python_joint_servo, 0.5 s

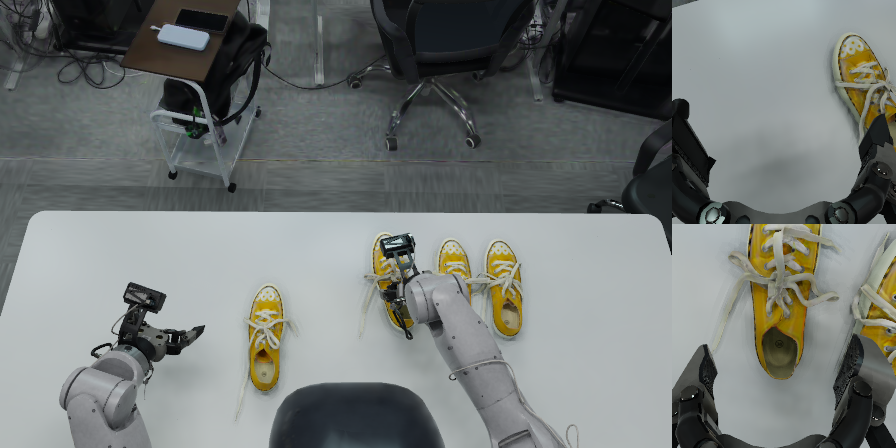R joints -41 -70 52 -80 -57 16 76, 563 -141 116, 45 13 -88, 28 -96 0, 100. L joints 83 -85 -116 -117 62 -35 -69, 457 334 198, 78 -23 -58, -29 -96 -1, 121. Camera 61 14 1313, 48 0 -88, 2 -100 1
right.servo_j([-0.723, -1.223, 0.912, -1.402, -0.992, 0.278, 1.320])
right.gripper.move(0.100)
left.servo_j([1.453, -1.489, -2.020, -2.045, 1.084, -0.611, -1.210])
left.gripper.move(0.121)

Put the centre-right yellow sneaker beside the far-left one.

right.servo_j([-0.703, -1.311, 0.886, -1.141, -0.998, 0.205, 1.135])
right.gripper.move(0.101)
